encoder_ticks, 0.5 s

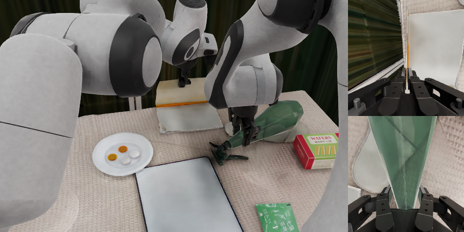R joints 13 25 -15 -133 9 158 23, 525 -283 34, 2 -5 -100, -97 -25 -1, 43. L joints -27 48 -3 -77 19 141 5, 715 -134 131, 34 -1 -94, -94 4 -34, 3. Camera -184 72 726, 77 -15 -62, -20 -98 0
2199,2334,1881,540,2146,3844,2306,43,1738,2597,2010,1175,2260,3656,2105,3

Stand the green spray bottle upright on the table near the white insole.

2198,2291,1875,537,2138,3804,2306,3,1738,2597,2010,1175,2260,3656,2105,0
